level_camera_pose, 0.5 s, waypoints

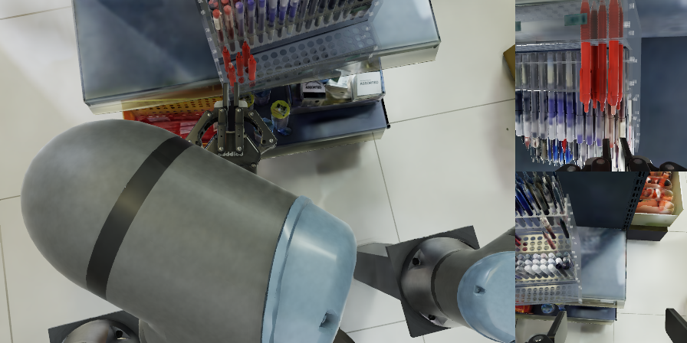R 296 344 300, -11 88 46, 97 -2 26, 88. L -36 582 203, -1 5 100, -100 1 -1, 12. Camera 1292, 0 99 15, 100 0 0
R574586325489588546597498526088 L491645301499505600400501499012

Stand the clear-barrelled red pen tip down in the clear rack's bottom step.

L490640291499526597400500499088
